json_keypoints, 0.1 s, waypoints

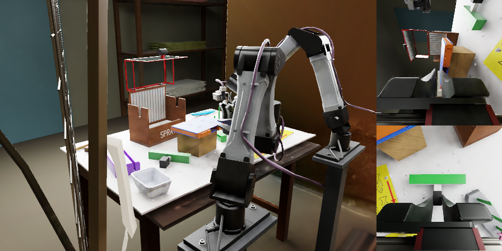R 397 -173 22, 27 69 -67, 93 -36 0, 22. L 275 -1 118, 97 -23 0, -1 -6 -100, 13. Camera -345 777 427, 68 -67 -31, -71 -71 -1
{"right": {"points": [364.1, -256.5, 101.8, 377.1, -165.7, 21.7, 416.1, -181.0, 21.7]}, "left": {"points": [158.2, 26.1, 118.0, 274.9, -2.0, 101.3, 275.3, -0.1, 134.4]}}

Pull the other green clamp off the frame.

{"right": {"points": [364.8, -256.6, 102.1, 383.6, -168.3, 21.9, 409.4, -178.4, 21.6]}, "left": {"points": [157.3, 32.1, 104.2, 273.1, 3.2, 83.9, 274.3, 3.2, 115.8]}}
